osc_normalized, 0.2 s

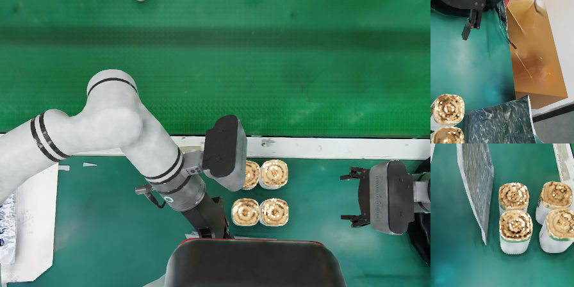R 188 -214 128, 0 42 -91, 100 0 0, 63. L 111 1 225, -49 -42 -76, -86 7 51, 8. Camera 134 19 1059, 15 0 -99, 2 -100 0

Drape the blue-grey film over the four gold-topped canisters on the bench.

[0.000, 0.000, 0.000, 0.000, 0.000, 0.000, -1.00, 0.089, -0.242, -0.035, -0.009, -0.043, -0.029, 1.00]
